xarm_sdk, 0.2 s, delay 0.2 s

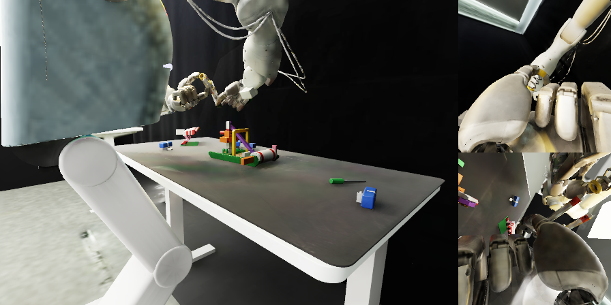R 450 87 207, -62 59 -52, -78 -48 40, 12, tips -33 -86 197, -30 -102 197, -18 -75 101, 2 -78 93, 20 -85 82. L 334 22 296, 2 -69 72, 11 -71 -69, 17, tips -43 87 193, -43 113 194, -21 77 100, 0 79 94, 18 86 83. Camera -139 -683 200, 63 75 -19, 77 -64 0
right.set_servo_cartesian([450.1, 87.1, 207.2, 142.2, 49.0, -89.1])
right.set_gripper_position(103)
right.move_thumb(-33.1, -86.1, 197.5)
right.move_index(-30.2, -102.1, 197.4)
right.move_middle(-17.5, -75.4, 101.5)
right.move_ring(2.2, -77.6, 93.4)
right.move_little(20.0, -84.8, 81.7)
left.set_servo_cartesian([333.5, 22.2, 296.0, -43.8, 3.8, -174.7])
left.set_gripper_position(150)
left.move_thumb(-43.1, 87.2, 192.8)
left.move_index(-43.4, 112.9, 194.3)
left.move_middle(-20.6, 77.5, 100.0)
left.move_ring(-0.4, 79.2, 93.9)
left.move_little(17.9, 86.0, 82.7)

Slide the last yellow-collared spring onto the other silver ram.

right.set_servo_cartesian([450.2, 87.1, 207.0, 142.3, 48.9, -88.9])
right.set_gripper_position(0)
right.move_thumb(-33.2, -85.7, 197.7)
right.move_ring(2.3, -77.5, 93.5)
left.set_servo_cartesian([337.9, 25.2, 294.2, -43.4, 3.5, -173.6])
left.set_gripper_position(0)
